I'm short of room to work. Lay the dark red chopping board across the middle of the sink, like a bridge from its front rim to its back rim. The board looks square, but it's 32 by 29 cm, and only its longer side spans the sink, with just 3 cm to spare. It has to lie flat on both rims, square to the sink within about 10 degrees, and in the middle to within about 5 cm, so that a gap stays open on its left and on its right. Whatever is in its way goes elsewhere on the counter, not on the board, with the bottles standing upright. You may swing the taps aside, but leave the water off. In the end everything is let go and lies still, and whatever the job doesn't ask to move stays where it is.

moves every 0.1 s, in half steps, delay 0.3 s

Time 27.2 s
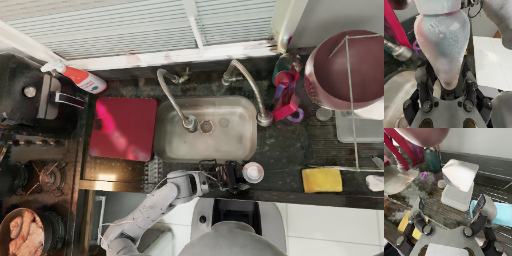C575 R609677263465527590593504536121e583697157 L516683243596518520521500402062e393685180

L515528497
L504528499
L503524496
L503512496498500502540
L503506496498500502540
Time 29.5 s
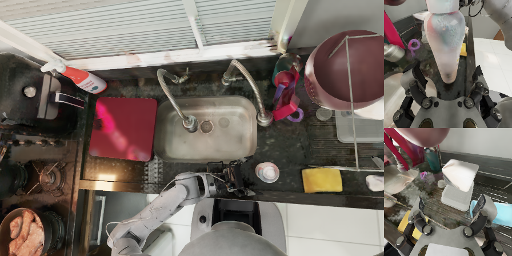C575 R609677263465527590593504536121e583697157 L517688241596516521521499402112e394686178

L388504514496486509500
L388502520496482511500
L390504524495480513500e449392468
L390506524494482513500e461396468
L389504526494480511500
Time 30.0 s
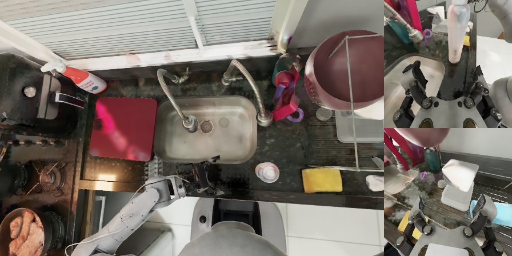C575 R609677263465527590593504536121e583697157 L489686243594520529530498405112e375665168

L387506526494480513500
L387508528494478513500
L384506531494476511506
L384502531492476511506
L384504531492476511500
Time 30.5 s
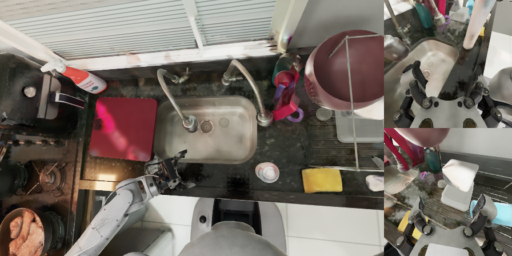C575 R609677263465527590593504536121e583697157 L461686249585530543546497411112e369645157

L385504527492478511500
L383506525488478510500
L383508525486476512500
L384510523486476512500
L386510522484478509500
